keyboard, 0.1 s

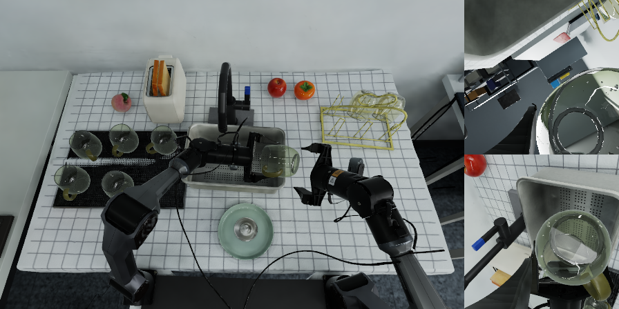R 172 670 269, -35 76 54, -15 52 -84, 99. L 103 735 328, 96 27 1, 14 -52 84, 88. Camera 937, -2 91 42, 100 2 0

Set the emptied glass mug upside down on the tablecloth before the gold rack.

R> a2 f4 w3 L> x41
